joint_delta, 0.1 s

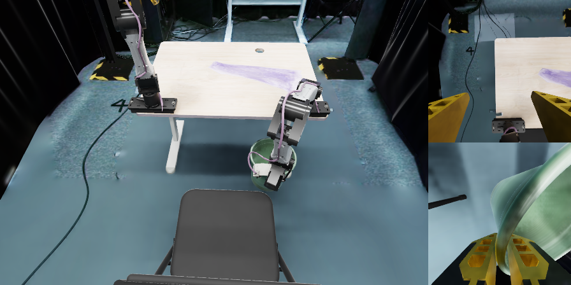R joints 155 160 52 -1 7 66, -147 -222 379, 35 -3 -94, 94 0 35, 13. L joints 13 78 99 -83 7 11, 282 357 954, 47 -1 -88, 1 -100 1, 94. Camera -835 -10 1383, 66 5 -75, 6 -100 -2

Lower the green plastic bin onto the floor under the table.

R434581514563510433487
